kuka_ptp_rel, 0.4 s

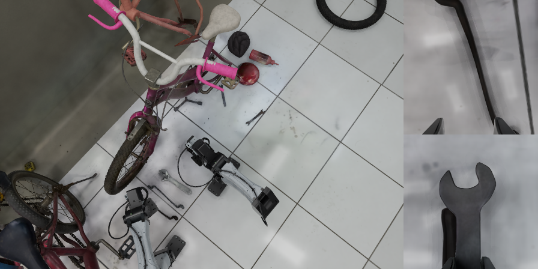R joints -7 33 17 -40 -1 0, 185 -249 62, 55 -5 -83, -10 -99 -1, 16. L joints -34 78 58 -66 -1 -18, 196 103 118, 7 -3 -100, -27 -96 1, 30. Camera 6 -77 1420, 15 -18 -97, -81 -59 -1

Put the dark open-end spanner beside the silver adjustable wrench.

R: PTP_REL {A1 25.56, A2 4.28, A3 0.65, A4 0.16, A5 11.86, A6 18.36}
R: GRIP(0.0)
